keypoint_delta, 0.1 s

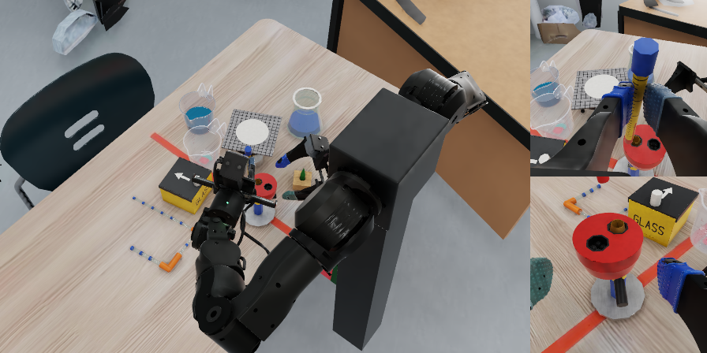R 49 1062 711, -93 34 -16, -16 0 99, 77. L -30 927 664, 31 19 93, 95 6 -32, 9. Camera 1206, 1 83 56, 100 -1 0

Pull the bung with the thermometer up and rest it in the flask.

R500500500501500496499500505 L511500510486487507503490500
